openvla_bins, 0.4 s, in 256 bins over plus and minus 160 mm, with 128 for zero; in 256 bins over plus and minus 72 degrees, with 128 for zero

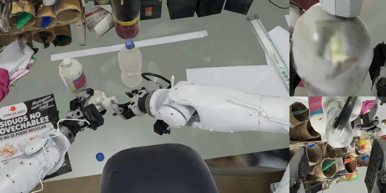R -68 18 1082, -63 0 78, -53 74 -42, 61. L -162 13 1190, 55 -64 54, 50 76 41, 76. Camera 1230, 0 -39 -92

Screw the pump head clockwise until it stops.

117 128 141 128 128 128 110 128 128 128 128 128 128 74
